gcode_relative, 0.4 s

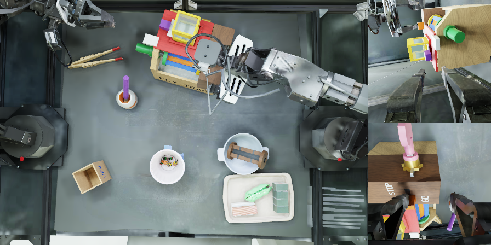R 162 -81 191, 12 40 -91, -96 29 0, 64. L 298 191 203, -28 -95 -15, 8 13 -99, 21. Camera -8 -1 910, 6 0 -100, 1 -100 0

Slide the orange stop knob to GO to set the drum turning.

T1 G91 G1 X-14.3 Y-35.2 Z48.4 A0.0 B0.0 C0.0 S64.2
T2 G91 G1 X0.0 Y0.0 Z0.0 A0.0 B0.0 C0.0 S21.2
